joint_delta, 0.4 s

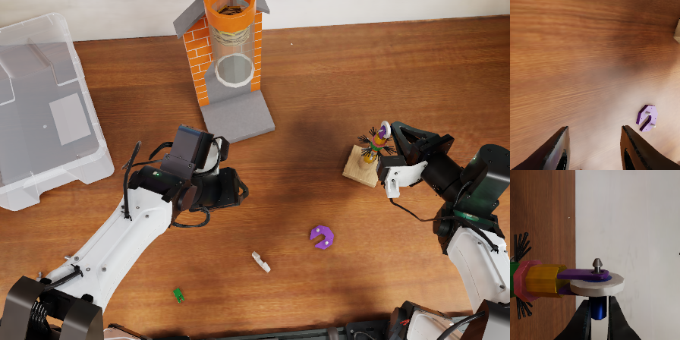R joints -23 72 28 24 -46 -100, 359 -266 190, 88 41 -24, 26 1 97, 10. L joints -25 87 56 -33 24 -31, 287 42 107, 17 -54 -83, -4 -84 54, 33. Camera 23 29 893, 37 -3 -93, -8 -100 0

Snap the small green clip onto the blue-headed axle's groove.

R500500500500500500490 L526446459390460443499
